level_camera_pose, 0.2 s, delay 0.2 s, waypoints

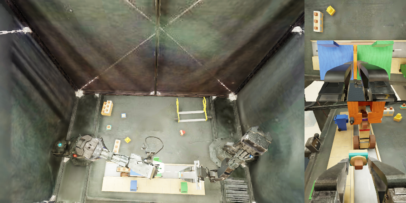R 169 1120 71, -96 28 2, 3 3 100, 30. L -30 1000 106, -10 97 23, 99 11 -4, 7. Camera 1240, 0 90 44, 100 0 0
R542780268404528502503503600030 L493750276490597523599511496007

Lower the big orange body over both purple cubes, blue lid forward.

R543781268404528503504503600000 L490750277492597522599509496000
